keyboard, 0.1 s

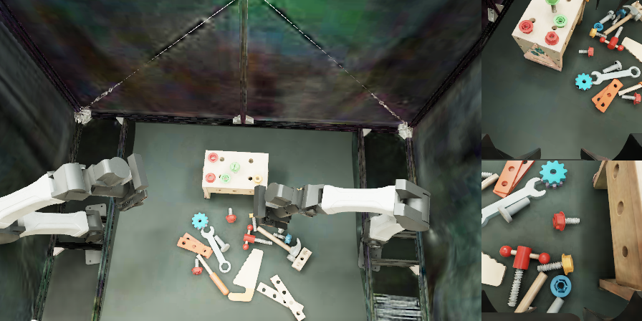R 100 1280 327, -54 84 4, 6 -1 100, 55. L -304 1123 347, 55 81 18, 31 0 -95, 48. Camera 1347, 0 93 38, 100 0 0

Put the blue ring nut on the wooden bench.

R> a1 f1 x1
